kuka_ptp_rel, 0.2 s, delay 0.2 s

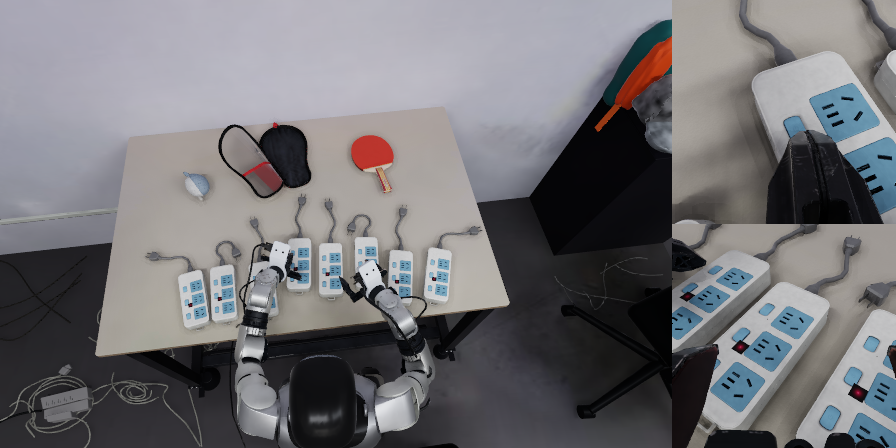R joints -28 -32 4 -20 37 65 6, 367 -84 110, 78 48 -41, 52 -85 0, 85. L joints -48 21 -11 29 -20 50 -12, 448 100 53, 77 -31 -56, -38 -93 0, 0. Camera -81 -21 1164, 49 -1 -87, -4 -100 -1

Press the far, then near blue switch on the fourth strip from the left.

R: PTP_REL {A1 -0.10, A2 0.01, A3 -0.07, A4 0.03, A5 0.12, A6 0.00, A7 0.09}
R: GRIP(85.0)
L: PTP_REL {A1 4.90, A2 -0.28, A3 1.07, A4 -7.69, A5 -1.19, A6 3.60, A7 2.14}
